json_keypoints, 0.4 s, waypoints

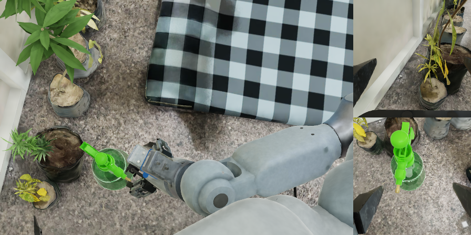R 274 24 290, 45 32 -83, 58 -82 0, 87. L 298 340 228, 93 -24 -28, -26 -97 -1, 101. Camera 115 4 1329, 20 -10 -97, -47 -88 0
{"right": {"points": [220.3, -15.0, 390.3, 243.3, 67.4, 290.5, 305.3, -20.0, 290.2]}, "left": {"points": [186.7, 368.8, 261.9, 282.6, 281.1, 227.5, 313.6, 398.4, 228.9]}}

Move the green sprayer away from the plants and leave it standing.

{"right": {"points": [223.2, 3.7, 394.7, 244.2, 85.1, 294.0, 307.0, -0.2, 293.9]}}
